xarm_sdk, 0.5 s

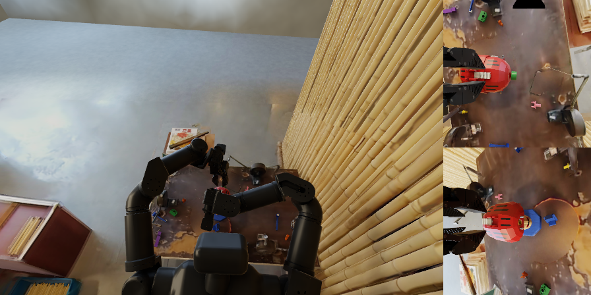R 425 22 278, 54 -12 -84, 22 98 0, 36. L 498 10 286, 1 -3 -100, -16 -99 3, 24. Camera -99 -3 1261, 66 1 -75, 5 -100 2
right.set_servo_cartesian([424.7, 22.3, 277.5, 179.9, 33.3, 167.4])
right.set_gripper_position(281)
left.set_servo_cartesian([497.6, 10.0, 285.6, 178.2, -0.8, -9.0])
left.set_gripper_position(190)

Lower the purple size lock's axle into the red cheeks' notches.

right.set_servo_cartesian([424.8, 22.3, 277.6, 180.0, 33.3, 167.5])
left.set_servo_cartesian([492.3, 47.8, 295.0, 169.8, 0.4, 10.7])
left.set_gripper_position(294)
